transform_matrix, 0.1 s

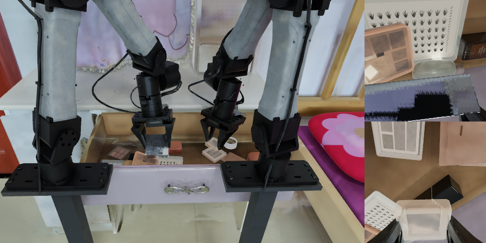R 181 -139 -46, -10 15 -98, -72 -69 -3, 41. L 158 29 -32, -24 -11 -96, -10 -99 14, 64. Camera -411 -3 413, 84 -5 -55, -5 -100 3
right matrix: 0.684 -0.722 -0.105 0.181 -0.707 -0.691 0.151 -0.139 -0.181 -0.029 -0.983 -0.046; gripper: 0.041
left matrix: 0.967 -0.098 -0.236 0.158 -0.128 -0.985 -0.114 0.029 -0.221 0.141 -0.965 -0.032; gripper: 0.064

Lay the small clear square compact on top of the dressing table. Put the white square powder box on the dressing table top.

right matrix: 0.592 -0.796 -0.124 0.192 -0.781 -0.605 0.157 -0.126 -0.200 0.004 -0.980 -0.017; gripper: 0.031
left matrix: 0.914 -0.289 -0.285 0.174 -0.303 -0.953 -0.003 0.059 -0.271 0.089 -0.959 -0.011; gripper: 0.054
